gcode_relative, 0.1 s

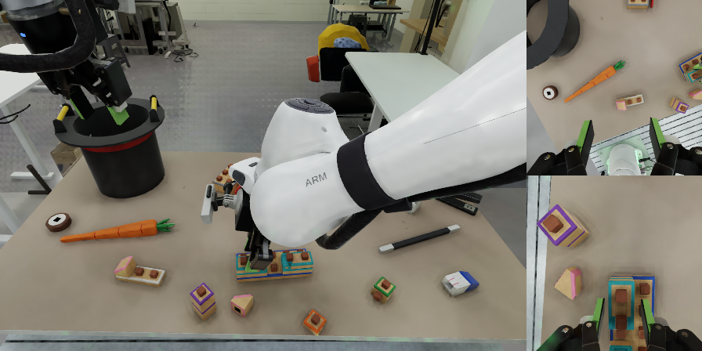R 299 23 62, -2 25 -97, 100 9 1, 41. L 365 258 342, 18 -9 -98, -34 -94 2, 63. Camera -64 7 562, 78 -1 -62, -1 -100 1

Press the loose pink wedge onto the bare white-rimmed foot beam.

T1 G91 G1 X0.0 Y-9.7 Z9.7 A0.0 B0.0 C0.0 S40.7
T2 G91 G1 X-8.0 Y-12.4 Z-1.8 A0.1 B0.3 C-0.6 S49.7
